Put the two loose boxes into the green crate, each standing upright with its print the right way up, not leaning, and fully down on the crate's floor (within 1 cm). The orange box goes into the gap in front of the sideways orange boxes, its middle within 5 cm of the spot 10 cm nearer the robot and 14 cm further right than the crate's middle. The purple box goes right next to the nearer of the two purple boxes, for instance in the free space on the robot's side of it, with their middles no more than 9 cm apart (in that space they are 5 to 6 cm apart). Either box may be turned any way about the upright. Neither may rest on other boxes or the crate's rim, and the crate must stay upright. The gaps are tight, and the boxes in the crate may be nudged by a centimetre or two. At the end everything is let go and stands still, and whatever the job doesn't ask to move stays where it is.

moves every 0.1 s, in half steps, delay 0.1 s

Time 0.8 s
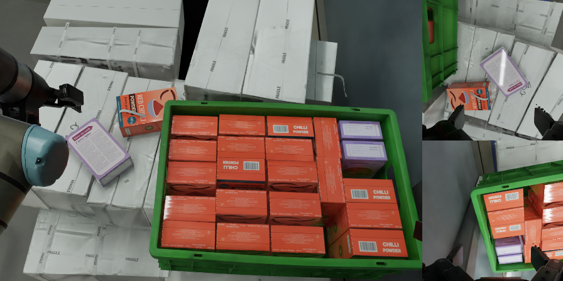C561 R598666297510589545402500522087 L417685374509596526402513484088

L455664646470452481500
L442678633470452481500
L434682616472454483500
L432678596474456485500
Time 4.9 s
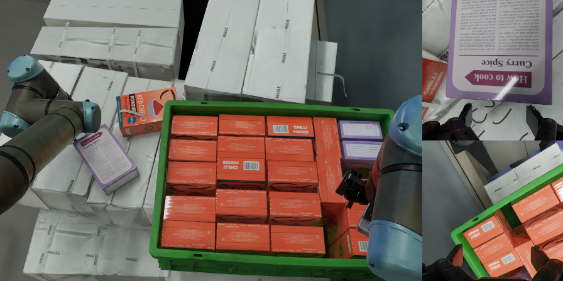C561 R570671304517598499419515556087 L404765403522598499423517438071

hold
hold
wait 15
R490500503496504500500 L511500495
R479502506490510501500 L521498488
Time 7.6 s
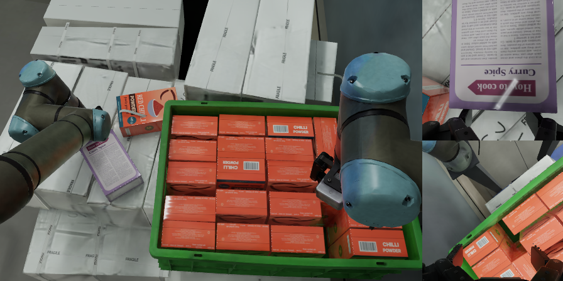C561 R559672308515597481429524566087 L413765396522598497416517448071

R469508509486512502500 L528498477500514500500
R469506507486514502500 L528498477500514500500
R469506509486514502500 L525498475500512500500
R469506509486512502500 L525496475500512500500
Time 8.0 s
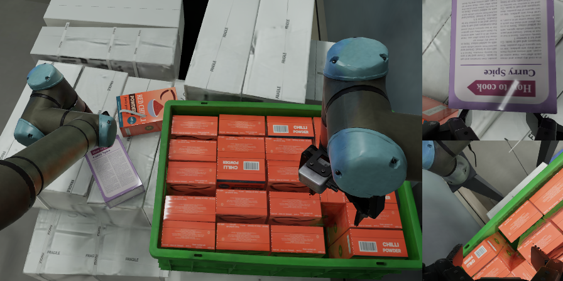C561 R554673309513595471434530569087 L417765392521598495412517455071

R469508509488512501500 L527498473500514500500
R469506509486512502500 L527498473500514500500
R469506509486514502500 L525498473500514498500
R469506509486514502500 L525496473500514498500
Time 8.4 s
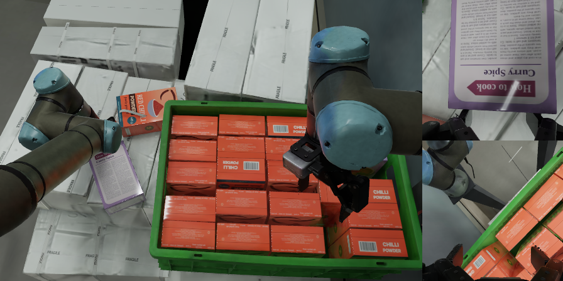C561 R548674311509592463440535572087 L421765388521598493409517462071

R469506507486514500500 L523496473500514500500
R469506509486512500500 L525498471500514500500
R469506509486512502500 L523498471500514500500
R469506509486512502500 L523498471500514500500
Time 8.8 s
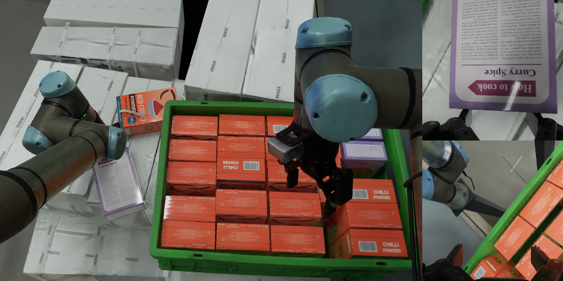C561 R543674313506589455445541573087 L425765384520598492406517469071

R469506509486514502500 L521498472500514500500
R469506509486514500500 L521498470500512500500
R473506509488512501500 L512486483502510496500
R475504507490510501500 L507474493501506494500
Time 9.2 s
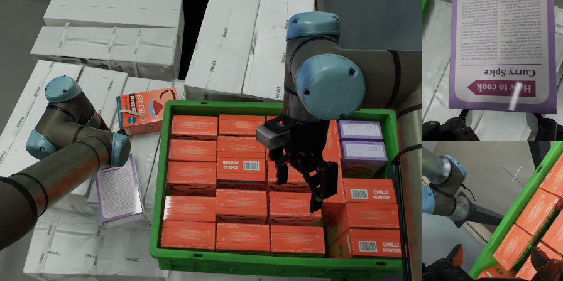C561 R537675314502585447451547574087 L428765379520597490404517476071

R479504506490508501500 L502464504501502490500
R479504506490508501500 L501462506501500492500
R479506508490508501500 L501462506501500490500
R477506507490510501500 L501462506503502492500
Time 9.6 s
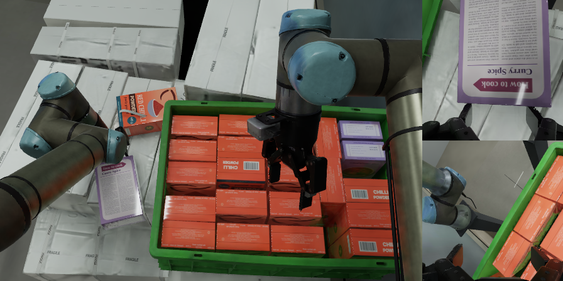C561 R533675315498582443455550574087 L428759380525596490405522477071

R477506507490510501500 L501462506503502490500
R482504504492508501500 L500472504501502494500
R481504506492508501500 L496474496501502488500
R475504509490510501500 L495474489502504484500
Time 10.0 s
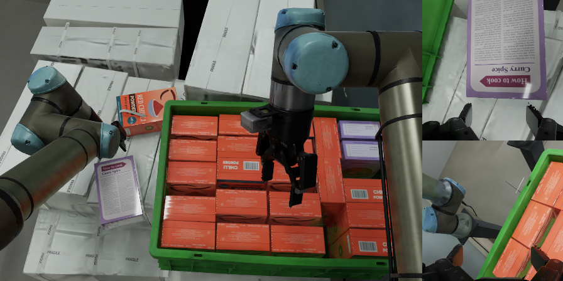C561 R530676316495579439459554573087 L428754380530595491406527478071

R467506512486512502500 L492470481504504477500
R471506509486512502500 L494474483504504479500
R473506507486512500500 L492480479504502479506
R471504509488512499500 L489484475504502477506
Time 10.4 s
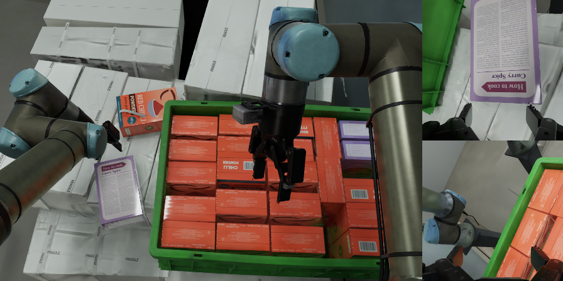C561 R525676318490574434464559572087 L427750377542590492410540481071

R467506510486514500500 L489488469503502475506
R473506509488510501500 L491490475504504479500
R475506509488512501500 L491490477504504481500
R473504509488510501500 L489488475504504479500
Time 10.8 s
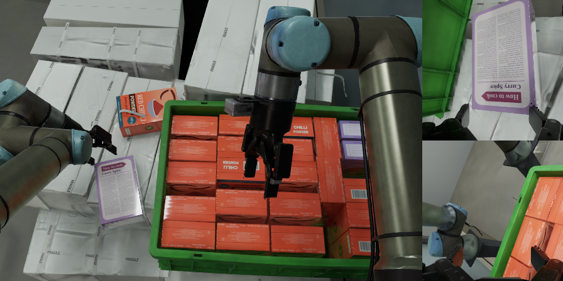C561 R520677319485569429468564570087 L425749373553584492416551483077

R467504510486514502500 L489486471504504477500
R473506509488510501500 L491488475502502480500
R473506509488512501500 L491488475502502482507
R473506509488512501500 L489488473502502480507
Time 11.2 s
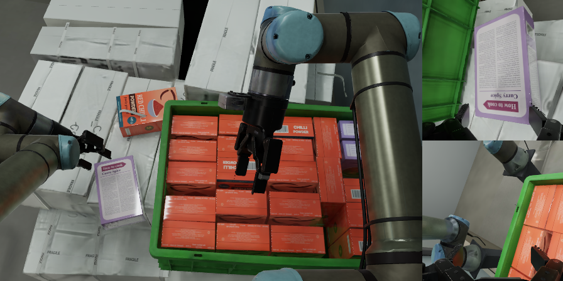C561 R515678321480564426473569567087 L423747369563577493423562485077

R467506510486514502500 L489488469503504475507
R473504509488510501500 L491488475504504479500
R473504509488510499500 L491492475504504479500
R473504509488512499500 L491494471502504480500
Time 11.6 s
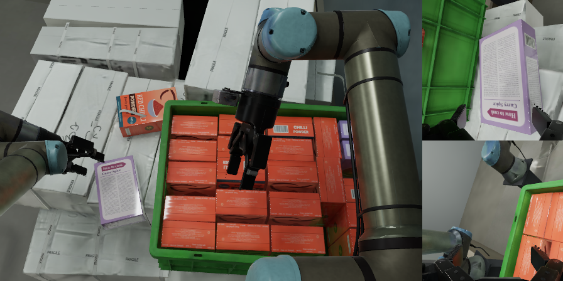C561 R510678323474558423477574563087 L421745364573568493431572488084

R469506511486514500500 L488494467503504475500
R477506509490510501500 L493494475502502482500
R475506509488510501500 L493498475502502480500
R473506507488512501500 L493498473502502478500
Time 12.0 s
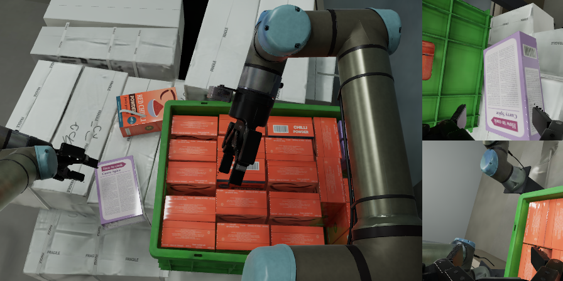C561 R505678324469553421482578560087 L420744359581559493441580490084

R467506512484514502500 L490498467503504474500
R479504508490510501500 L493498477502502482500
R477504509490508501500 L493498477502502482500
R475504507490510501500 L493500475502502480500
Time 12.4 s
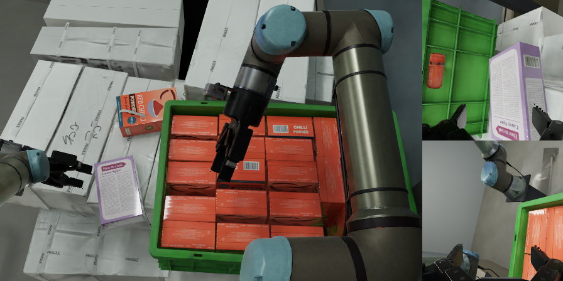C561 R501679326463547420485582555087 L418743355588548492452587492084

R467506510486512502500 L492500467503504474500
R479504508490510501500 L496502478502504482500
R479504508490508499500 L496500480504502481500
R479504508490510499500 L496500480504502481500
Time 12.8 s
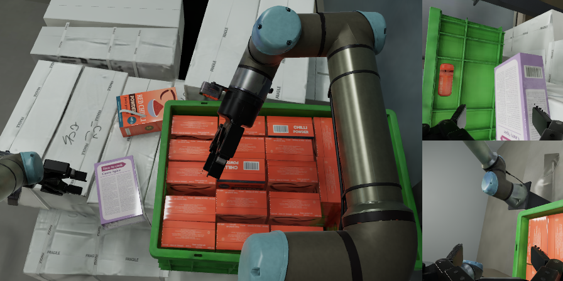C561 R496679327458542420488585551087 L417743350593536491463593494084

R475506509488512499500 L493500473504502477500
R477506509490510501500 L493500477502504482500
R481506506490508501500 L494500481502502484500
R481506508492508501500 L496500482502502484500
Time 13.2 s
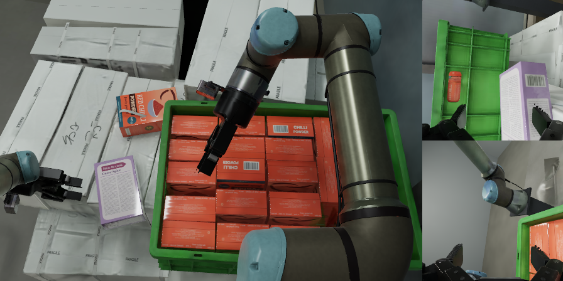C561 R492680328453537420491588546087 L416744346596524489475597496084

R483504506492508501500 L496502484502502486500
R483504506492506501500 L496502484502502486500
R484504504492506501500 L496500486503502488500
R487504505494506501500 L497500488503500488500
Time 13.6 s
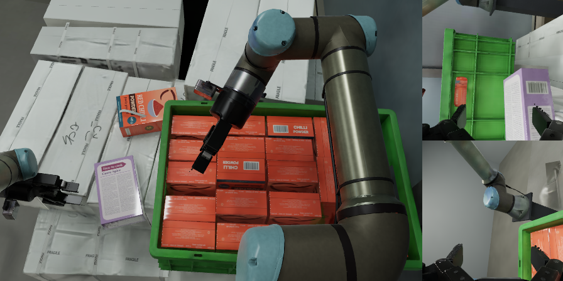C561 R489680329449534421492590543087 L415744343598516489484599498084

R490504503494504501500 L497500492501500492500
R492502503494504501500 L497500492501500494500
R490504503494504501500 L497500492501502494500
R490502505496504500500 L497500490501502492500
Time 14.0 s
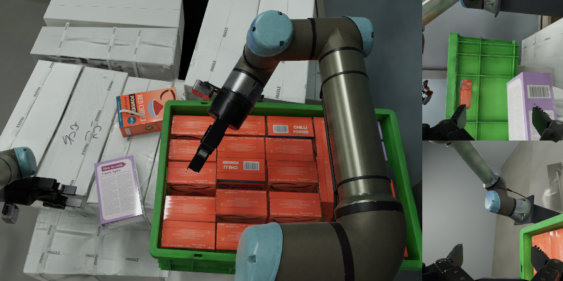C561 R487680330447531421493591540087 L415744341599511488489599498084

R492504503496504500500 L497500492501502492500
R492504503 L499500492
R492504503496504500500 L499500494502500496500
R494500503 L499500492500500496500
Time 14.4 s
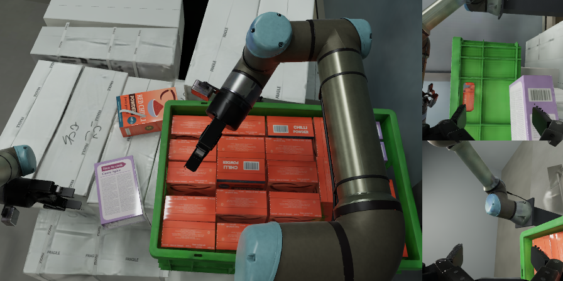C561 R486681330446530422494592539087 L414744340599508488492600499084

R494502503 L497500492499500494500
R494504503496502500500 L497500494
R494504503 L497500494502500496500
R494504503496504498500 L499500494502500496500
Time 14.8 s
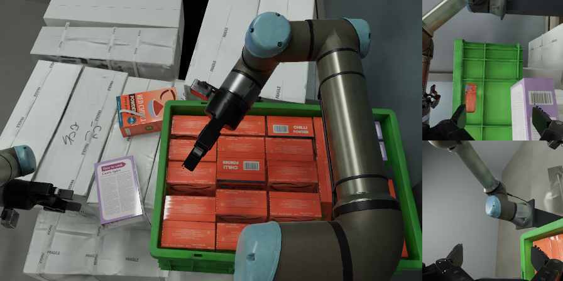C561 R485681331445528422494592538087 L414744339599505488495600499084

R494502503 L499500494501502494500
R494502503496504500500 L500500496
R494500503 L499500494502502496500
R494502503 L499500494502500496500
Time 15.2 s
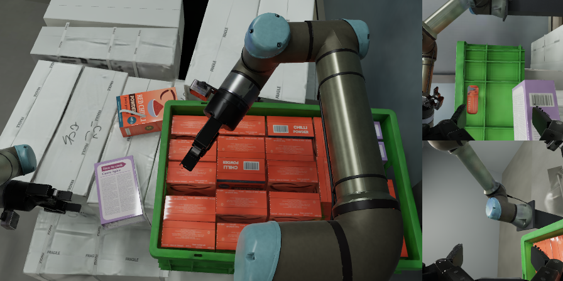C561 R484681331443527422495593537087 L414744338599502487498600500084

R496504502496502500500 L499500494
R496502500
hold
R500504502
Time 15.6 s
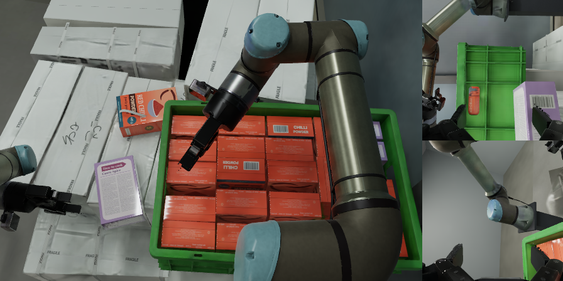C561 R483681331443527422495593536087 L414744338599501487499600500084

R500504502
hold
hold
hold
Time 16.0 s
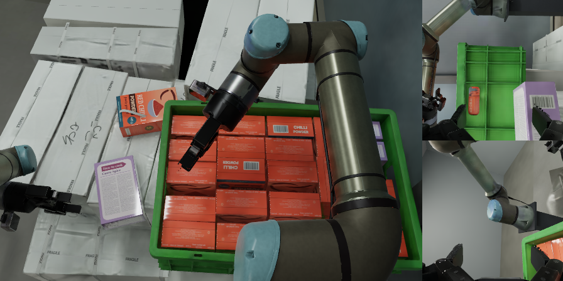C561 R483681331443526422495594535087 L414744337599501487499600500084

hold
R492500503498504500500 L502512500
R485502506494506499500 L506524499500502498500
R479502506492508499500 L510534499
R479502506490508499500 L512534499
R477502507492510501500 L510532499
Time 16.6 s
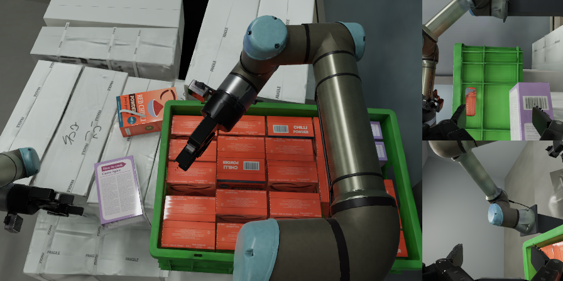C561 R480681332439523424497595531087 L415748337599500486500600500084

R477504507490510501500 L510534499
R477504507492508501500 L510534499
R482500504494506501500 L508526499
R482502504494506501500 L512522499500502500500
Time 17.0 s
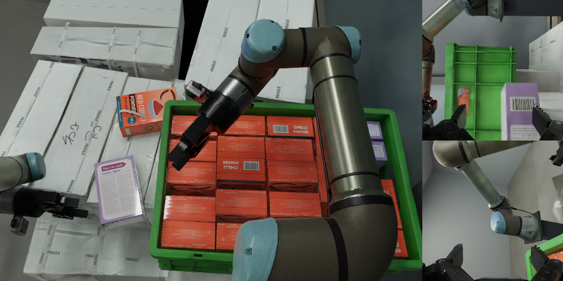C561 R477682334435519426498596526087 L416754337599500486500600500084

R480500504492508501500 L518522498
R477500507490508501500 L524528497
R477502507490510499500 L524528497498502500500
R477504509490510499500 L522528498
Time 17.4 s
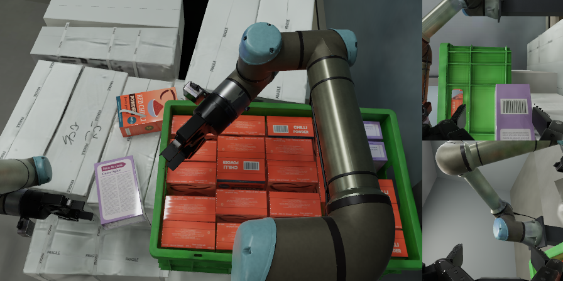C561 R473682335431515429499598521087 L419758337599500485500600500084

R477502507490510501500 L524526495
R477500507492508501500 L522524496
R479502506492508501500 L526516495
R479502506492508499500 L530508497
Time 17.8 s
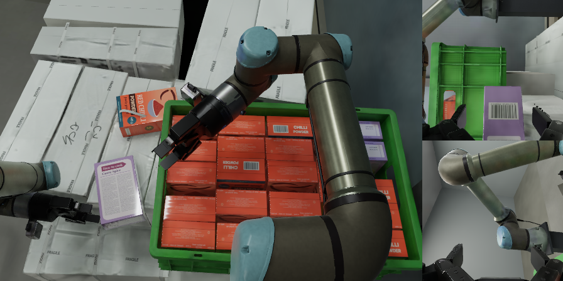C561 R469683336427511432500599516087 L423762336599500485500600500084

R479502506490508501500 L534502494
R476504505490508501500 L534500496
R479504506492508501500 L532500495
R480502504492508501500 L530500497
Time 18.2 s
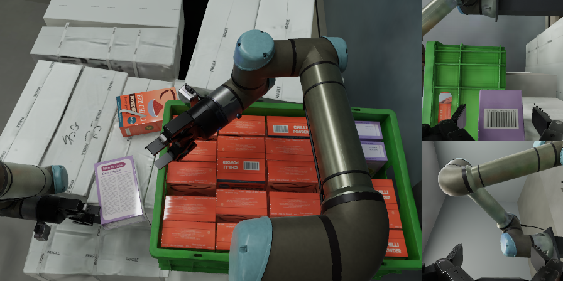C561 R465683338424506436500600510087 L429762335599500485500600499084

R482500504494506501500 L526500497
R484502504494506501500 L522498498
R486502504496504500500 L520498498
R492502501 L512498499502502500460
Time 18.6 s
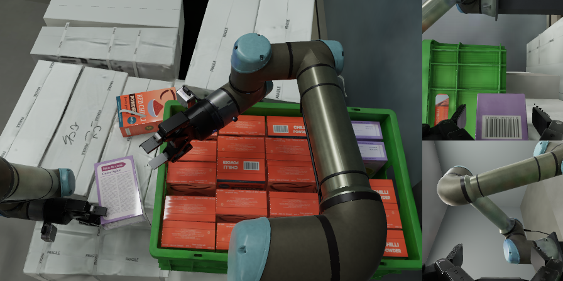C561 R463684339421504439500600506087 L433762334599500485500600499084

R496500498 L506500501502502500460
L500500500502502500460
L502500500500500500460
L502500500500500500460
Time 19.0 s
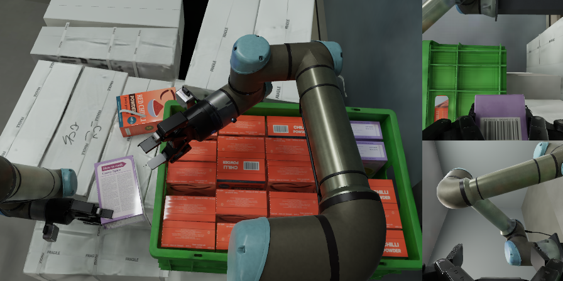C561 R462684339421504439500600506087 L433762334599500484500600500054

L502500502500500500460
L500500502500500500460
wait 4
R494500503496502500500 L498494500
R489500505494504501500 L498490500
R485502506494506499500 L496486500
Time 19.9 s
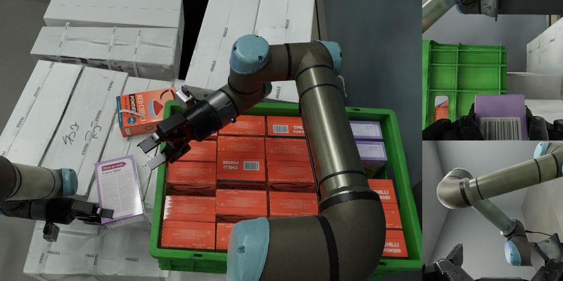C561 R461683339420502440500600504087 L433762334599500484500600500054

R487502505496506498500 L496484502
R489502505496506498500 L496484500
R492498503 L496488502
R496498500 L494492503
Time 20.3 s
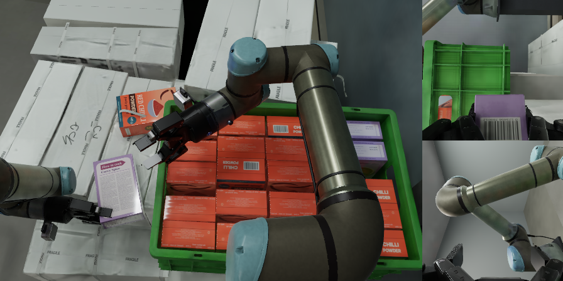C561 R459684340418501442501600501087 L433760334599500484500600500054

L494492503
R498498500498500500500 L494492503
L494492503
L494492503
